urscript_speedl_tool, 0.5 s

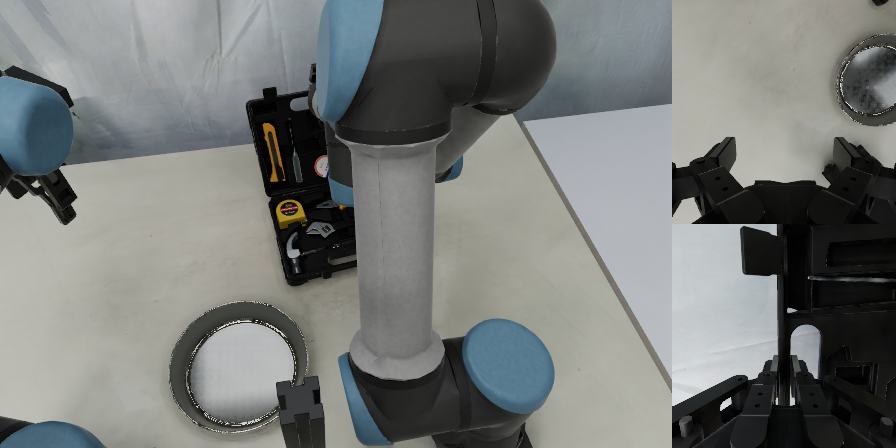R -38 684 855, -24 52 82, 14 85 -51, 9. L -391 547 449, 0 100 -3, 87 -1 -49, 85. Camera 883, 0 80 61, 100 -1 0

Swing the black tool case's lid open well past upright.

speedl(in_tool([0.001, 0.064, 0.194, -1.11, 0.00, 0.00]), a=5) # right
rq_move(255) # right
speedl(in_tool([0.000, 0.000, 0.000, 0.00, 0.00, 0.00]), a=5) # left
rq_move(0) # left
